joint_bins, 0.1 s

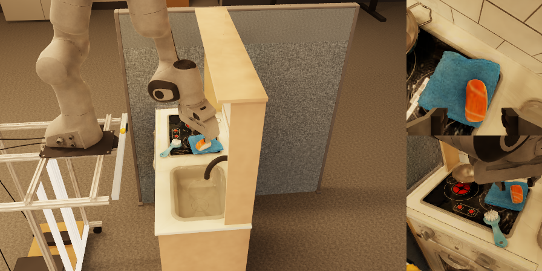R joints -9 19 1 -154 9 184 -3, 426 -76 64, 18 -3 -98, 50 -86 12, 58. Camera 326 -1119 843, 8 80 -60, 99 -10 0

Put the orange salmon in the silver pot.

128 131 128 129 128 129 128 193
